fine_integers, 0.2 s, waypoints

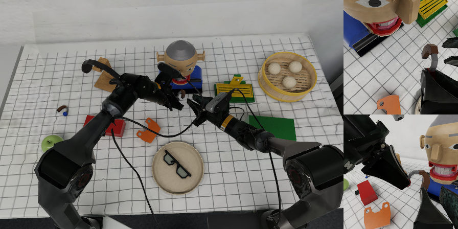R 389 -63 173, 69 71 -13, 69 -70 -18, 23. L 389 -1 181, 27 -45 -85, -69 -71 16, 8. Camera 4 3 857, 44 1 -90, -3 -100 -3
38882,-6318,17310,-18890,-6065,-15368,2286,38919,-94,18070,25526,-9748,6089,845

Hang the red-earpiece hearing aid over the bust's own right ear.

38882,-6318,17310,-18904,-6080,-15341,2210,39475,1204,17697,26711,-8590,6412,360
